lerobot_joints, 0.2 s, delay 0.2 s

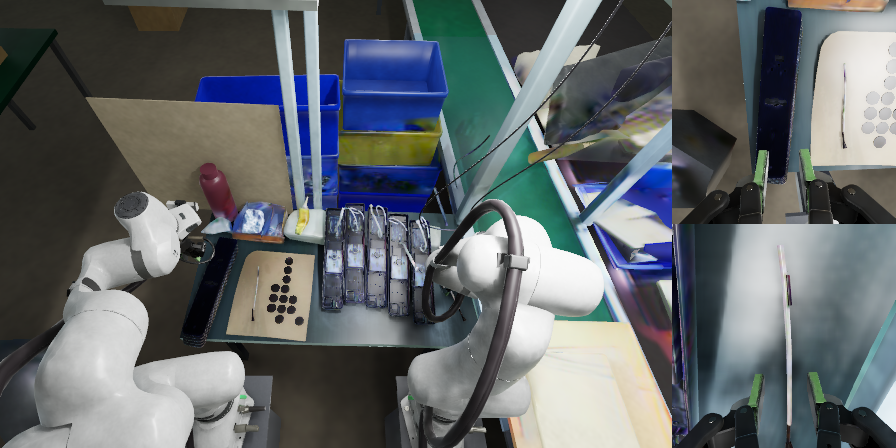R joints -7 9 -9 -159 8 168 -40, 360 -430 13, 0 0 -100, 30 -95 0, 38. L joints 10 -39 6 -161 2 132 18, 356 399 251, 17 0 -98, -3 -100 0, 26. Camera -140 -10 1197, 54 -1 -84, 0 -100 1
{"right_j1.pos": -7.0, "right_j2.pos": 8.7, "right_j3.pos": -9.4, "right_j4.pos": -159.0, "right_j5.pos": 8.3, "right_j6.pos": 167.5, "right_j7.pos": -39.8, "right_grip.pos": 44, "left_j1.pos": 9.5, "left_j2.pos": -39.0, "left_j3.pos": 6.2, "left_j4.pos": -160.8, "left_j5.pos": 1.5, "left_j6.pos": 132.0, "left_j7.pos": 17.9, "left_grip.pos": 31}

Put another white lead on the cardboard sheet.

{"right_j1.pos": -8.1, "right_j2.pos": 13.2, "right_j3.pos": -7.8, "right_j4.pos": -157.0, "right_j5.pos": 10.2, "right_j6.pos": 170.0, "right_j7.pos": -41.1, "right_grip.pos": 44, "left_j1.pos": 9.5, "left_j2.pos": -39.0, "left_j3.pos": 6.2, "left_j4.pos": -160.8, "left_j5.pos": 1.5, "left_j6.pos": 132.0, "left_j7.pos": 17.9, "left_grip.pos": 31}
